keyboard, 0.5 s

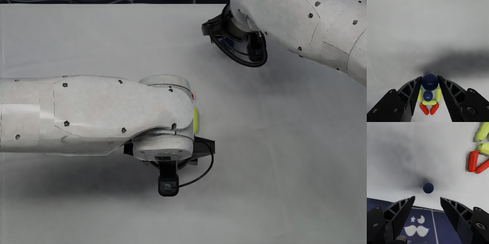R 94 764 442, -8 96 27, -97 0 -26, 56. L -24 768 178, 0 100 1, -100 0 0, 34. Camera 847, -1 95 31, 100 1 0

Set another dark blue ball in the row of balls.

R> a3 f30 w7 L> d4 f29 s13 x11
